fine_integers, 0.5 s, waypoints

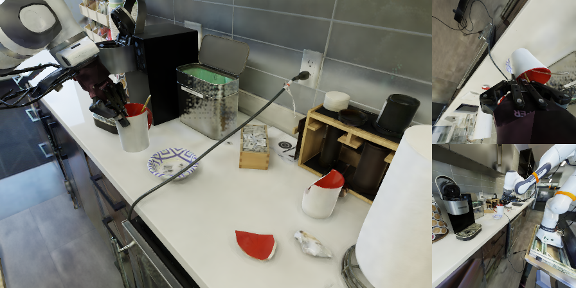R 464 54 203, 33 -27 -90, 73 68 6, 8. Camera 246 -586 547, 53 65 -54, 78 -62 1
46361,5398,20326,10919,24843,-1644,779

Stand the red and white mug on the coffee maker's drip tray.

49826,27128,17347,2987,26979,380,9
